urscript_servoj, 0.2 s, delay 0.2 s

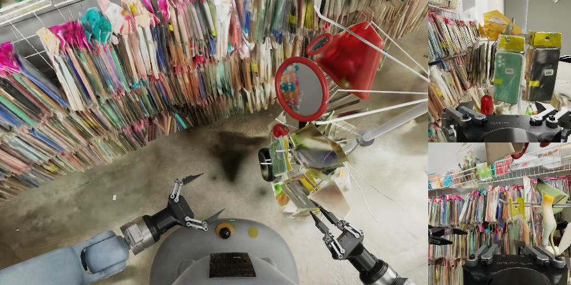R joints -143 69 68 131 53 27 -55, 194 -219 701, 77 64 0, 64 -76 -11, 22. L joints 51 1 34 -143 -40 -19 -8, 254 27 665, 48 -85 -22, -87 -50 0, 103. Camera 187 30 1536, 22 -1 -98, -3 -100 0
servoj([-2.4914, 1.2086, 1.1947, 2.2921, 0.9284, 0.4719, -0.9540]) # right
rq_move(201) # right
servoj([0.8934, 0.0178, 0.6012, -2.4962, -0.6936, -0.3347, -0.1398]) # left
rq_move(1) # left

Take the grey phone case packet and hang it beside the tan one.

servoj([-2.5104, 1.2359, 1.2250, 2.2597, 0.9699, 0.4922, -1.0248]) # right
rq_move(199) # right
